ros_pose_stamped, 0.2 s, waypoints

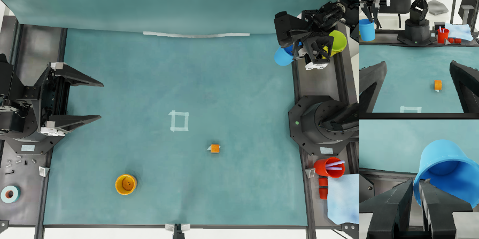R 182 -344 169, -2 0 -100, 100 8 -2, 5. L -3 180 309, -1 -100 -4, -100 1 2, 66. Camera -146 3 788, 21 -1 -98, 1 -100 1
right_pose: {position: {x: 0.1822, y: -0.3440, z: 0.1693}, orientation: {x: -0.679, y: -0.734, z: 0.006, w: 0.005}}
right_gripper: {position: 0.0048}
left_pose: {position: {x: -0.0026, y: 0.1800, z: 0.3088}, orientation: {x: 0.513, y: -0.506, z: 0.481, w: 0.499}}
left_gripper: {position: 0.0658}

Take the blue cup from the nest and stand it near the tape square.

right_pose: {position: {x: 0.1124, y: -0.2336, z: 0.1531}, orientation: {x: -0.682, y: -0.731, z: 0.002, w: 0.008}}
right_gripper: {position: 0.0000}
left_pose: {position: {x: -0.0024, y: 0.1800, z: 0.3093}, orientation: {x: 0.512, y: -0.506, z: 0.482, w: 0.498}}
